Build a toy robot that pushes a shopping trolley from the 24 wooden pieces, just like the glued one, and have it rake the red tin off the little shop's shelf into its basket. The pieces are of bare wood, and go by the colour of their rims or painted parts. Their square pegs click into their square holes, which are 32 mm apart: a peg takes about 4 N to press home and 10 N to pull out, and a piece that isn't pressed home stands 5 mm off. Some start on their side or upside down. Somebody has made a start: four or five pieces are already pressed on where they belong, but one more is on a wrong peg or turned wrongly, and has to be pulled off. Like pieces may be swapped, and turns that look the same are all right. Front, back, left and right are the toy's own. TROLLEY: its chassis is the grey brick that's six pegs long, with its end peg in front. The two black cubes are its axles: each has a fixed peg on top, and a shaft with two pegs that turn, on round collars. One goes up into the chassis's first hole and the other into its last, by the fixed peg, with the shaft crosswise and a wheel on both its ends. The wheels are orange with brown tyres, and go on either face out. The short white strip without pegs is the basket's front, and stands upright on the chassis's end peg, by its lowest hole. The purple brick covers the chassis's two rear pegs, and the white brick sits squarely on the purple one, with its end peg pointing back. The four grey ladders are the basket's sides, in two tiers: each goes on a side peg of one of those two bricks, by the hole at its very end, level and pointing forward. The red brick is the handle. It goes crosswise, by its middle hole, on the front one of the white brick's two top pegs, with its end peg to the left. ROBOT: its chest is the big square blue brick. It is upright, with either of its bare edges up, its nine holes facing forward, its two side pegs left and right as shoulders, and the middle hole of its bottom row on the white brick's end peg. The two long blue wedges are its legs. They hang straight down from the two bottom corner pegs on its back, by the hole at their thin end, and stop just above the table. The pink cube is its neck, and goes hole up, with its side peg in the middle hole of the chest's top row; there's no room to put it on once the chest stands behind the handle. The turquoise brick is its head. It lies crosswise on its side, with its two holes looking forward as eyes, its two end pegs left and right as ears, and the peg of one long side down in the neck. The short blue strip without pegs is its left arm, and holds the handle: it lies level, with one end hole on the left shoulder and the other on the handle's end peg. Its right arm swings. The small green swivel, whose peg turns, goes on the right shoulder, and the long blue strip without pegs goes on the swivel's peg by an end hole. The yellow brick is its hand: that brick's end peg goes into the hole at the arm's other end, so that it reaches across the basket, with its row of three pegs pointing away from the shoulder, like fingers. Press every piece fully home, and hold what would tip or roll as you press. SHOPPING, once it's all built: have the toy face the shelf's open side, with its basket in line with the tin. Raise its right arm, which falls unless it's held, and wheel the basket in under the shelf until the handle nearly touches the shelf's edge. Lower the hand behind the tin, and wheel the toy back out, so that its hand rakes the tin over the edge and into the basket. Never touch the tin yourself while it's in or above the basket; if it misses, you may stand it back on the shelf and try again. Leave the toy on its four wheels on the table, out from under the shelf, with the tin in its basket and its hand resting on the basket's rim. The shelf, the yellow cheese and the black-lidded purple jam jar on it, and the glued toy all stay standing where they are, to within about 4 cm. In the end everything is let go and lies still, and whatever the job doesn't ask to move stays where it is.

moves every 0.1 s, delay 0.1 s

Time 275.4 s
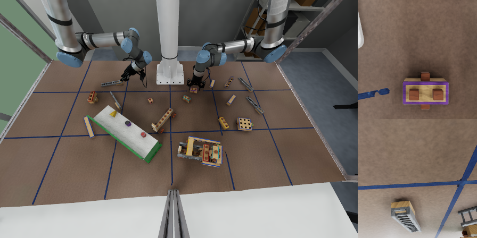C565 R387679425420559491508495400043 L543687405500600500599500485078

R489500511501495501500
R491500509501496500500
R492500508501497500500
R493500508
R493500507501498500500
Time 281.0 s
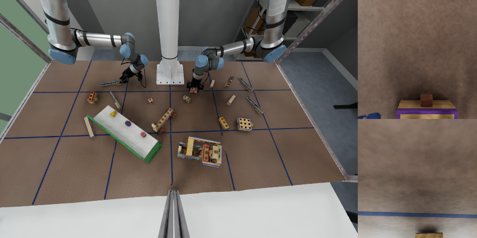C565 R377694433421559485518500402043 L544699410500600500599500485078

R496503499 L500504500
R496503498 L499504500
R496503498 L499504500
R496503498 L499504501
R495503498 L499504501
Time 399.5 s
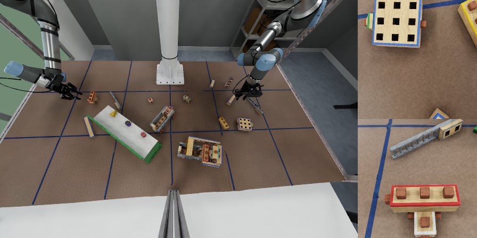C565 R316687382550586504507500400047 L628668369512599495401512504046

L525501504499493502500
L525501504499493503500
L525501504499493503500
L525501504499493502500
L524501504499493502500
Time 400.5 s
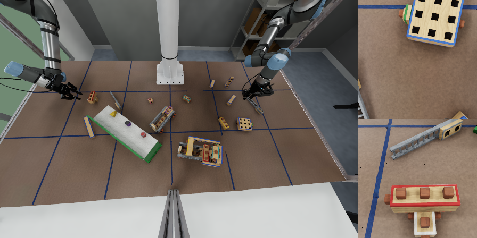C565 R316687382550586504507500400047 L642668370508599494401508490046

L525501504499493502500
L525501504499493502500
L523501504499494502500
L523501504499494502500
L524501504499494502500
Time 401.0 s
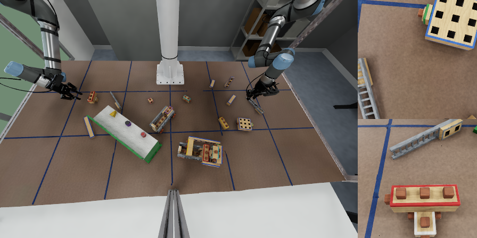C565 R316687382550586504507500400047 L649668371507599493402506483046

L524501504499494502500
L525501504499494502500
L525501504499494502500
L525501504499494502500
L525501504499493502500
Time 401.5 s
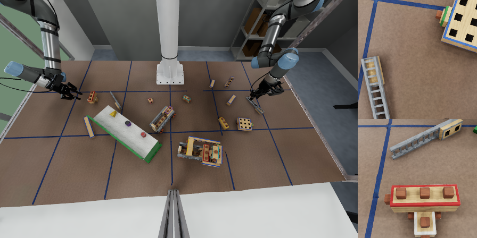C565 R316687382550586504507500400047 L657669372506600492403504478046

L524501504499494502500
L523501504499494502500
L524501505499494502500
L524500505499494502500
L524500505499494502500
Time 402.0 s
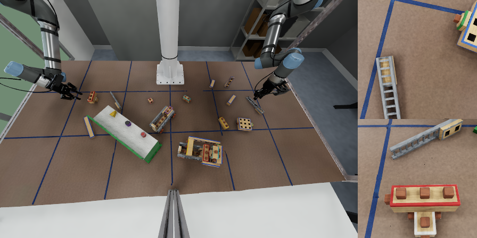C565 R316687382550586504507500400047 L664669373505599491404502472046

L523500504500495501500
L521500504500495501500
L519500504500495501500
L517501504500496501500
L516501503499496501500
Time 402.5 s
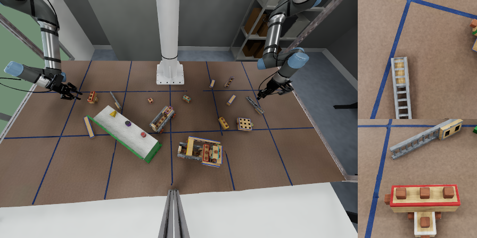C565 R316687382550586504507500400047 L670669374504599491406501467046

L514501503499497501500
L512500503499497501500
L511500503
L510500503
L510500503500498501500
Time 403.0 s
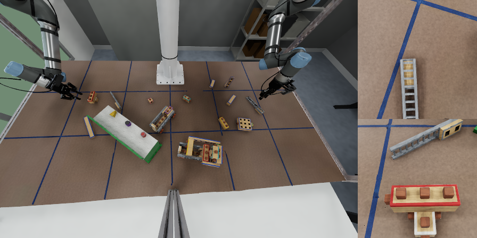C565 R316687382550586504507500400047 L674669374504599490407500464046

L509500502
L508500502
L507500502500498501500
L506500502
L506500502
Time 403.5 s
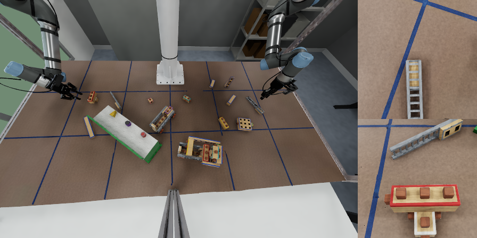C565 R316687382550586504507500400047 L676669374504599489407499463046

L505500502
L505500502
L505500502500499501500
L504500502
L504500502
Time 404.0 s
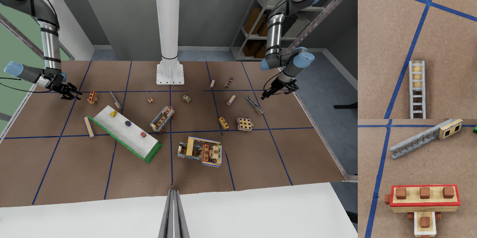C565 R316687382550586504507500400047 L678669374503599489408499462046

L504500502500498501500
L504500502
L504500502
L504500502
L504500502
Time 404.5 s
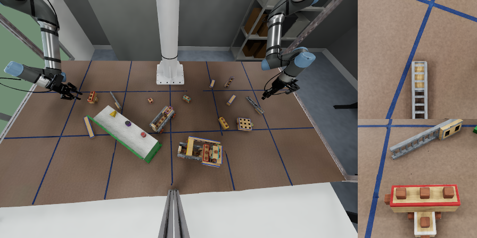C565 R316687382550586504507500400047 L679669375503599489408499461046

L504500502
L503500502
L502500502
hold
hold
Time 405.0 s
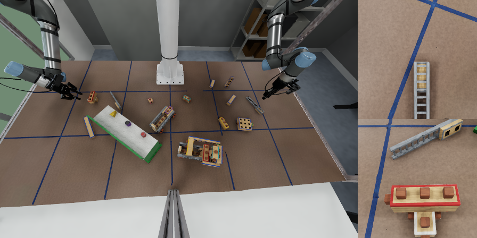C565 R316687382550586504507500400047 L680669375503599489408498460046

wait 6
R503504500 L502504495
R505509501 L503508491
R507513502 L505512487
R508516502 L505514485
R508515502 L505513486
R507513501 L505514485
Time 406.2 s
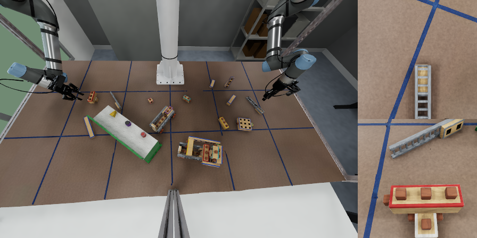C565 R318690383550586504507500400047 L681672372503599489408498460046

R507512501 L506514484
R506511500 L506514483
R506511500 L507515482
R506510500 L507515481
R506510500 L507515481
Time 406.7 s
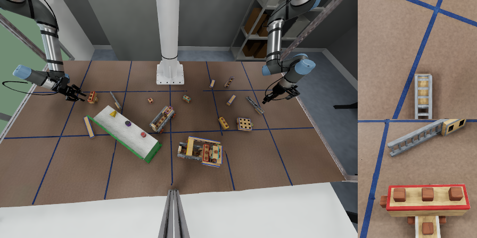C565 R320694383550586504507500400047 L684677367503599490408498460046

R506509500 L507514482
R505509500 L507515483
R505508500 L506516484
R505507500 L506517484
R505507500 L506518484
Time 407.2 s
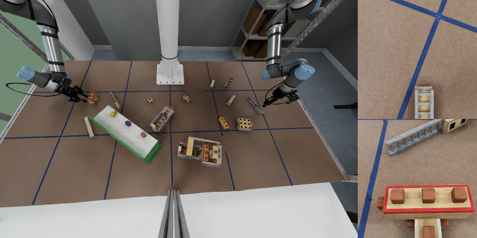C565 R321696383550586504507500400047 L686681363503599489408498460046

R504507500 L506519484
R504507500 L506518484
R504506500 L505516486
R504505500 L504516489500499500500
R503505500 L503516491
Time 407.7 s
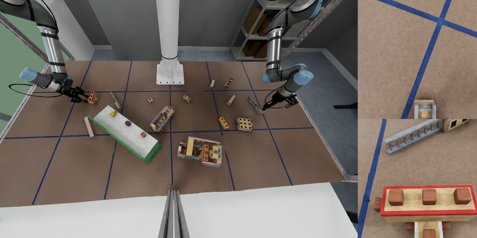C565 R322698383550586504507500400047 L687686359502599490408498460046

R503505500 L503516492
R503505500 L502515493
R503504500 L502514494
R503504500 L501513494
R502503500 L501512495
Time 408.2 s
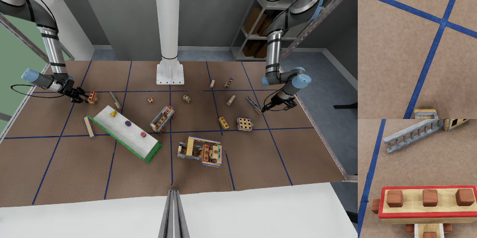C565 R323699383550586504507500400047 L688691357502599490409498459046

R502503500 L501511496
R501502500 L501510497
L500509497
L500508497
L500508498
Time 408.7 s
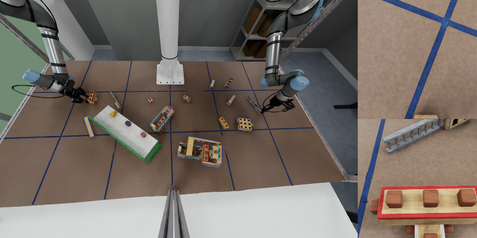C565 R323700383550586504507500400047 L688694356502599490409498459046

L500507498
L500507498
L500506498
L500505498
L500504498
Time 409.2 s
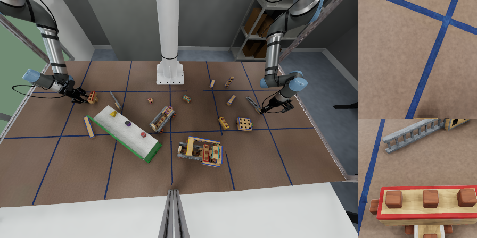C565 R323700383550586504507500400047 L688696356502599490409498459046

L500504498
L500504498
L500504498
L500504498
L500504498
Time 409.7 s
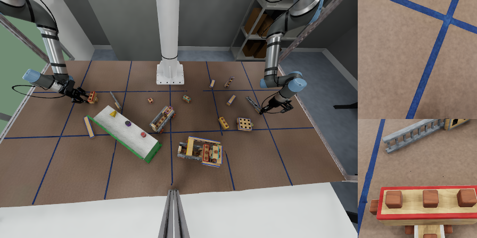C565 R323700383550586504507500400047 L688697356502599490409498459046

L500504498
L500504498
L500504498
L500504498
L500503498
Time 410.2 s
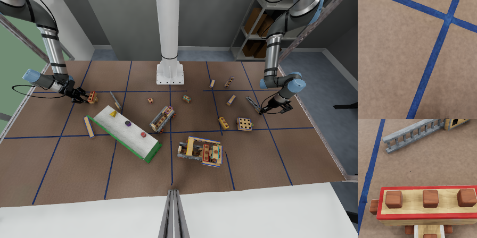C565 R323700383550586504507500400047 L688698356502599490409498459046

L500502499
R500500500500500500460 L500501499500500499460
R500500500500500500460 L500501499500500499460
R500500500500500500460 L500501499500500499460
hold
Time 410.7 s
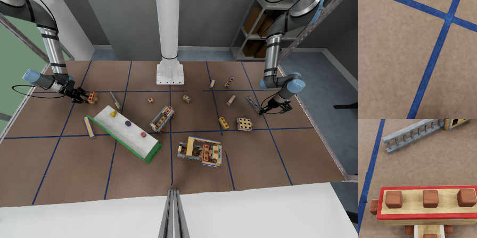C565 R323700383550586504507500400039 L689699356503599490409498459032

R500500500500500500461 L499500499500500500467
R500500500500500500469 L499500499500500500468
R500500500500500500469 L499499499500500500468
R500500500500500500469
hold
hold
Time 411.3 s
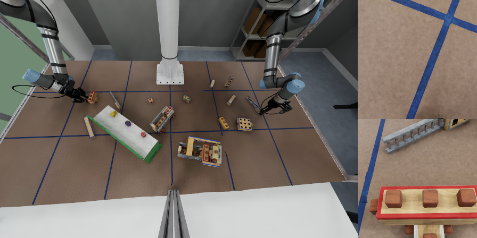C565 R323700383550586504507500400031 L688699355503599490409499459032

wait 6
R500491500 L500492501
R500483500 L500483501
R510470500502502499490 L497474502499506498490
R519460500504504498490 L494467502498512496490
R524464501504504497490 L492471503497513495490
R526471501504504497490 L491477502497513495490
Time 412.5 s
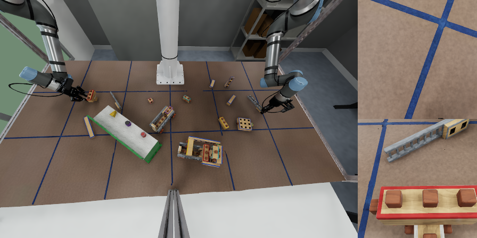C565 R326693383551586504505502400031 L687692356504599489406500465032

R526479501504503498490 L492483502497511496490
R525485501503503498490 L491488502498509496490
R524488501503503499490 L491490503498509497490
R524490501503503499490 L491492503498508497490
R524491501503503499490 L491492503498508497490
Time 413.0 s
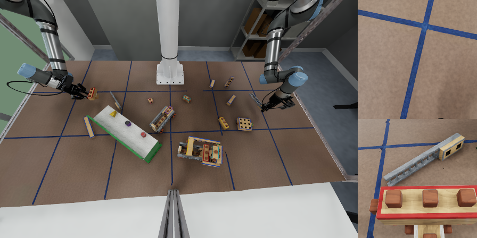C565 R334687383553585506502505400031 L685687356507599485403503475032

R522492501503502499490 L492493502499507497490
R522493501503502498490 L491493502499507497490
R522493501503502498490 L491494502499507497490
R523494501503502498490 L490494503498508497490
R525493501502502498490 L489494503498508497490
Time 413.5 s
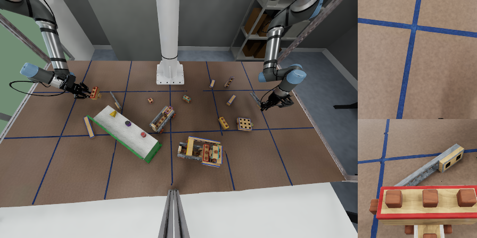C565 R340685384554584507500509400031 L682685357508598483402505482032

R525494501502502499490 L489494503498508496490
R525494500502502499490 L488493503498508497490
R525494501502502499490 L488493503498508497490
R522494501503502499490 L490494503498507497490
R523495501503502499490 L489494503498507497490
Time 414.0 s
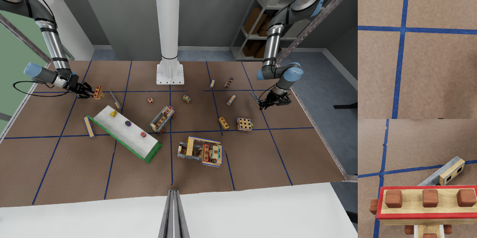C565 R347683384556583508498511401031 L679683358510598481401508490032

R523495501503502499490 L489495503498508497490
R524495500502502498490 L488494503498508497490
R525495500502502498490 L487494503499508497490
R525495500502502498490 L487494503499508497490
R526494501502502498490 L487494503498508496490
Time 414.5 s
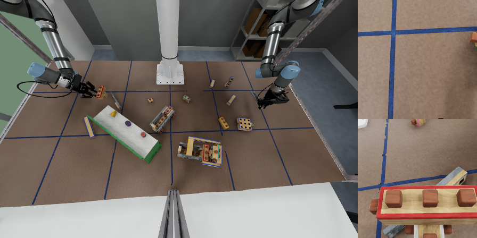C565 R354682384557582509496514401031 L675681359511597478401511498032

R526494501503502498490 L487494503498508496490
R524495501502502499490 L488495503498507497490
R524495500503502499490 L488495503498507497490
R524496500502502499490 L488495503499507497490
R525496500503502499490 L487495503498508497490
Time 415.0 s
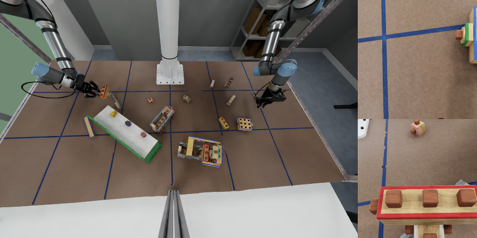C565 R362680384558581510493516402031 L671680360512596475401514506032

R525496501502501499490 L486494503498508497490
R525496501503501499490 L486495504498508497490
R526495501503501498490 L486494504498508497490
R526495501503502498490 L485494504498508497490
R524496500502502498490 L487495503498508497490
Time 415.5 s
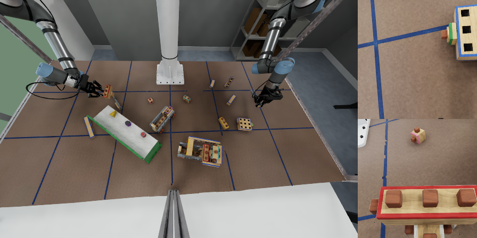C565 R368679384559580511492519402031 L668678361513595473402517513032

R524496500502502499490 L486495503498508497490
R524496500502502499490 L486495503498508497490
R525496500502502499490 L485495503498508497490
R525496501503502499490 L485495503498508497490
R525496501503501499490 L485494504498508497490
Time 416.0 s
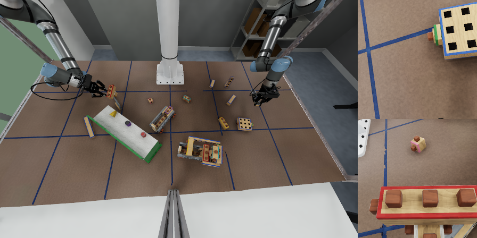C565 R376678384561579512490522403031 L663676362514594469404521521032

R526496501503501499490 L485494504498508497490
R526496501503501498490 L485494504498508497490
R524496501502501498490 L486495503499507497490
R524496501502502498490 L485495503499507497490
R524496501502502499490 L485495503499508497490
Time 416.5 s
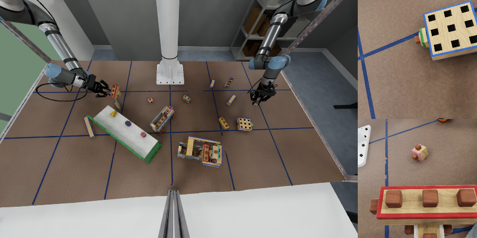C565 R382677384562577513490524404031 L659675363514593467407524527032

R525496500502502499490 L485495504498508497490
R525496500503502499490 L485495504498508497490
R526496500503501499490 L484495504498508497490
R526496501503501499490 L484495504498508497490
R526496501503501499490 L484495504498508497490
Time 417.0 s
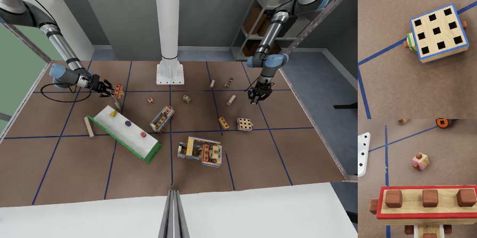C565 R390676385563576514488527404031 L655673365514592465410527534032

R524496501502501499490 L485495504498507497490
R524497501502502499490 L485495504498508497490
R524497501502502498490 L485495504498508497490
R524497501503502498490 L484495504498508497490
R525496501503502498490 L483495504498508497490
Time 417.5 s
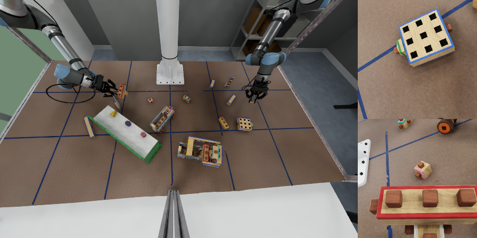C565 R397675385564575515487530405031 L651672366514591462414530541032

R526496501503501498490 L483494504498508497490
R526496501503501499490 L483494504498508497490
R526496501503501499490 L483494504498508497490
R524496501 L485495504498507497490
R524496501502501499490 L485495504498507497490
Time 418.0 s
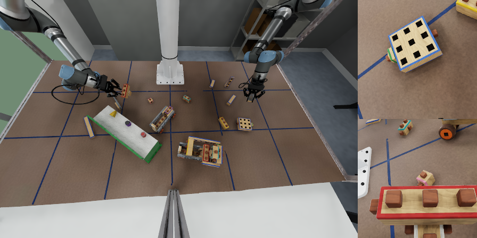C565 R404674385565574516486533407031 L646670367513590459419534547032

R524496501502502499490 L484495504498507497490
R525496501502502499490 L484495504498508497490
R525497501503502499490 L483495504498508497490
R526497501503502499490 L483495504498508497490
R526497501503501498490 L483495504498508497490
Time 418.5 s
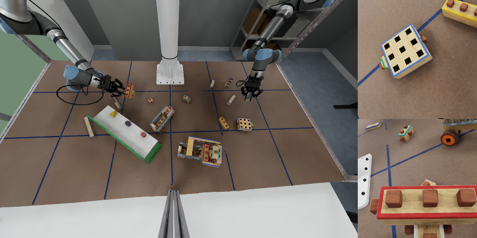C565 R411673385566573517484535408031 L641669368513589456423537553032

R526496501503501498490 L483495504498508497490
R524496501503501499490 L484495504499507497490
R523497500503501499490 L484495504499507497490
R523497500503501499490 L484495505499508497490
R525497501503501499490 L483495505498508497490
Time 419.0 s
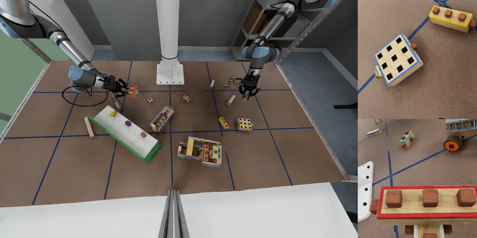C565 R418672385567572518484538409031 L636667370512588454429540558032

R525496501503501499490 L483495505498508497490
R526497501503502499490 L482495505498508497490
R526496501503502499490 L482495505498508497490
R526496501502502499490 L482495505498508497490
R524497501502501499490 L484495504498507497490
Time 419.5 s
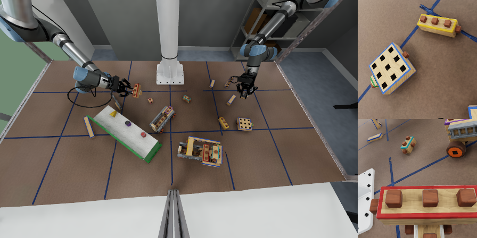C565 R425671385568570519483541410031 L631666371510587451435543563032

R524497501502501499490 L483495504498507497490
R524497501503501499490 L483495504498507497490
R524496501503501499490 L482495505498508497490
R525497501503501499490 L482495505498508497490
R525497501503501499490 L482495505498508497490
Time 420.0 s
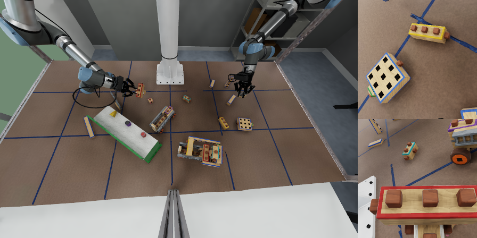C565 R432670385569569520482544412031 L626664372509585449441546567032

R525498501503502499490 L482495505498508497490
R525498501503502499490 L482495505498508496490
R523498501503502499490 L483495505499507497490
R523498501503501499490 L483495505499507497490
R523498501503501499490 L483495505499508497490
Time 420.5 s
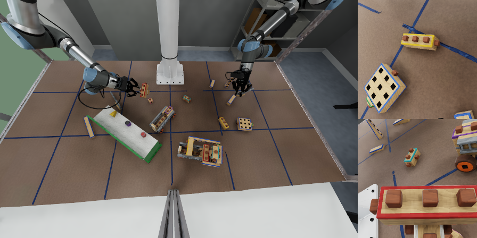C565 R440669386571568521481546413031 L620663374508584447448549570032

R524498501503501499490 L482495505498508497490
R524498501503501499490 L481494505498508497490
R525498501503501499490 L481494505498508497490
R525497501503501499490 L481494505498508497490
R525497501503501499490 L481494505498508497490
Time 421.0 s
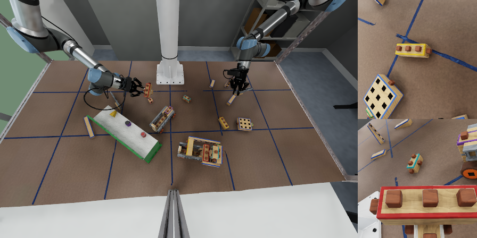C565 R448668386572566523481549415031 L614661376505583444457552574032

R523498501503501499490 L483495504498507497490
R523498501503501499490 L482495505498507497490
R523498501503501499490 L482495505498507497490
R524498501503502499490 L481495505498508497490
R525498501503502499490 L480494505498508497490
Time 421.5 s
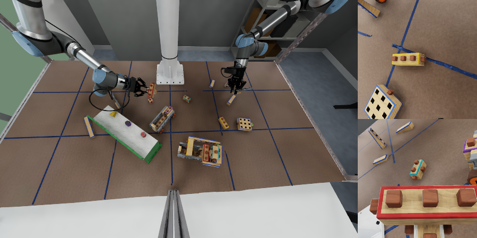C565 R454667386573565524481552417031 L610660377504582443463554575032

R525498501503502499490 L479494505498508497490
R525498501503501500490 L479494505498508497490
R525498501503501500490 L479494505498508497490
R523498500 L480495505498508497490
R523498501503501499490 L480495505498508497490
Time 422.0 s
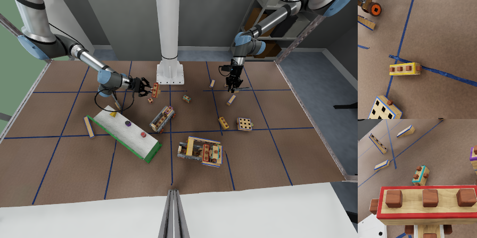C565 R461666386573564524480554419031 L604658379502581441471557577032

R523498501 L480494505498508497490
R524497501503501499490 L479494505498508497490
R525497501503501499490 L478494505498508497490
R525497501503501499490 L478494505498508497490
R525497501503501499490 L478494505498508497490
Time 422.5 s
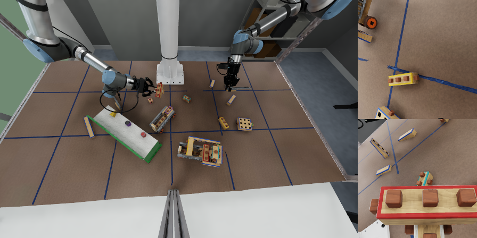C565 R468665386574562526480557420031 L598656380499580439480559578032

R525498501503501499490 L478494505498508497490
R523498501503501499490 L480494505499507498490
R523498501503501500490 L479494505499507498490
R523498501503501500490 L479494506498507498490
R524497501503501500490 L478494506498508497490
